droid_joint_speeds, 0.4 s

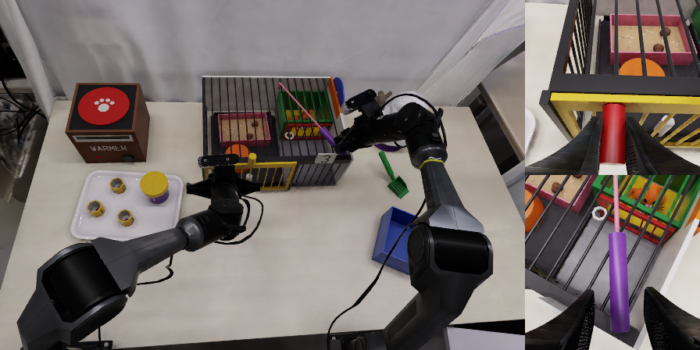R joints -7 110 -95 24 57 -50, 479 -289 211, 44 27 -86, 55 -84 1, 36. L joints -54 115 -76 66 43 -102, 401 10 144, 77 4 -64, 6 -100 0, 15. Camera 3 3 867, 48 -11 -87, -3 -99 10

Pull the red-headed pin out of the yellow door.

[0.00, 0.00, 0.00, 0.00, 0.00, 0.00, 0.64, -0.12, -0.09, 0.16, 0.04, 0.06, -0.15, 1.00]
